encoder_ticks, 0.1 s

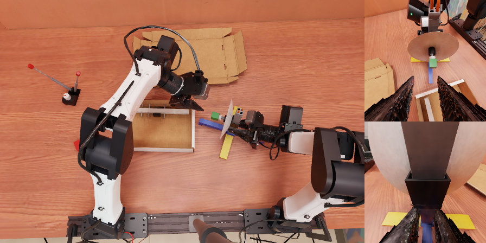R joints -9 104 30 13 -71 -60, 295 -138 65, 32 91 -28, 94 -34 0, 20. L joints -22 123 103 -65 51 88, 352 -29 152, -25 -74 -63, -94 35 -4, 43. Camera 38 30 885, 33 0 -95, -3 -100 -1
1943,3231,2388,2193,1237,1369,20,1803,3451,3215,1306,2628,3048,43

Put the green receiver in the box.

1943,3231,2388,2193,1237,1369,9,1765,3422,3128,1382,2616,2983,48
